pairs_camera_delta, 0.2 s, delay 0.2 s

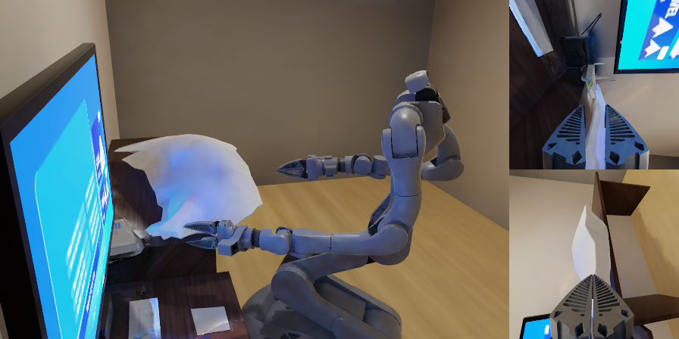R 107 0 1867, -97 6 25, 14 95 29, 0. L -226 222 1549, -94 -2 34, -9 -95 -31, 48. Base. Camera 792, 0 -94 -34

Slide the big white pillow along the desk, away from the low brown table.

R: position x=+0 y=+0 z=+0 rotation rx=+0.0 ry=-0.1 rz=-0.1 | L: position x=+12 y=+8 z=-14 rotation rx=-0.1 ry=-0.2 rz=-0.1 grip=+15 | base forward=+0 left=+0 turn_left=+0.0
